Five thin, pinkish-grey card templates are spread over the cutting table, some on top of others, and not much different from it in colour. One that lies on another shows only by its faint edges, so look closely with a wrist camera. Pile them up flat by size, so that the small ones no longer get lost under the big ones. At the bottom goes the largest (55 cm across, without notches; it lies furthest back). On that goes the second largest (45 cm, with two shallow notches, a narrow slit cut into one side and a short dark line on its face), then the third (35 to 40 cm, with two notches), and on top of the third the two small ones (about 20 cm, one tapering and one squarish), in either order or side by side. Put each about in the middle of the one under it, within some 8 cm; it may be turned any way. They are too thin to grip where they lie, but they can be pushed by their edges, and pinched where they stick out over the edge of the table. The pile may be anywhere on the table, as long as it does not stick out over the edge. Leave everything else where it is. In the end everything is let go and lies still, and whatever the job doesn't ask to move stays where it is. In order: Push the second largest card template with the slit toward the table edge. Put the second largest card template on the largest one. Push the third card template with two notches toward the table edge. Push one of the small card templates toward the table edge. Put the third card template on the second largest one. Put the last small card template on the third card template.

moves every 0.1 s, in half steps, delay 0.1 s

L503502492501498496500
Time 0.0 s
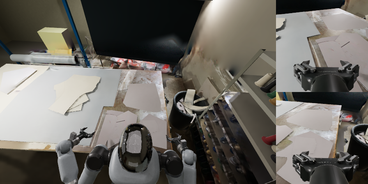C549 R594772357483558580598500521102e579734210 L393774364533560573591499460102e415743231

L505506486500496490500
R487504511498504503500e526488499 L509514467501490478494
R476506520495506504500e535494506 L511518454501486471494e536482460
R453512530491506506490 L510524453499486470490e530472455
R444512543490510510490 L508522459499488474493
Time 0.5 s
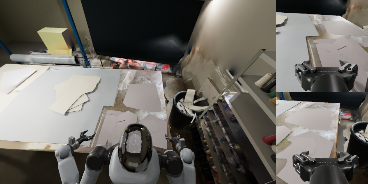C549 R592774359485561578599502517101e585733212 L396776358537553576593484466097e421742227

R439506550492510511493e649458543 L509520464499488477495
R436518540487506508491e658458565 L509516464501490478493e518474468
R435520539487506508492 L509516464501490478494e509464464
R436514545490508507494 L508522461498490479500
R455506532494506505500e558514577 L506516475499492484500
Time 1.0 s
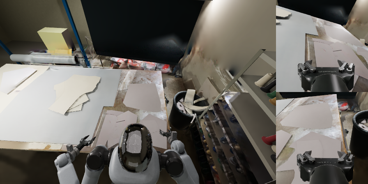C549 R578778370489567574599513504086e610732227 L398779349540544580590465474086e426737220

R455506534495506506492e538528577 L505514476499492484494e501472478
R451512541491510509492 L509512470501492478494e500464473
R439512550490510510495 L509522460498490479495
R457504538495506506500e512536583 L506516475499492484500
R457506538495506506492e500536579 L508512476501494486494e496472482
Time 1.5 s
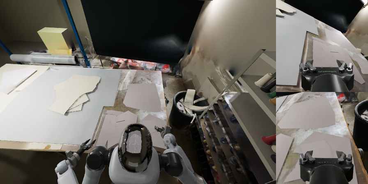C549 R567781379490572569598520494078e616743248 L399782342540538583585451481080e429732215

R455514542490510507492 L508512471501492481494e492462477
R441512551490512510494 L508522461498490479500
R457506538494508508500e483532574 L506516475499492484500
R454508536494508508492e494518577 L506514475499492484494e495474486
R458512541491512506492 L509512470500492480494e490466483
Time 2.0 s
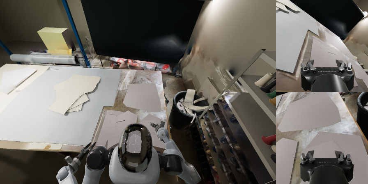C549 R556784388491576564595525483070e610755268 L401785336540530587578439486074e431727211

R438514549489512512495 L511522461498492479500
R459508537494508508500e484510570 L506514475499494484500
R460508535494508508492e496498574 L506514475499492484494e490476490
R458514541491512506492 L509512470502490480494e487468488
R442514549489512509494 L512522459499490477500
